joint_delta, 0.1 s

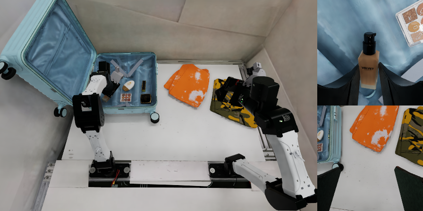R joints 17 54 79 -53 6 23, 252 -235 353, 87 16 -46, 1 -95 -31, 95. L joints 4 113 88 -43 -1 36, 432 366 77, 37 6 -93, -48 -84 -24, 31. Camera -168 52 955, 51 1 -86, 0 -100 0

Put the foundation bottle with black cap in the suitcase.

L510521490545512511469
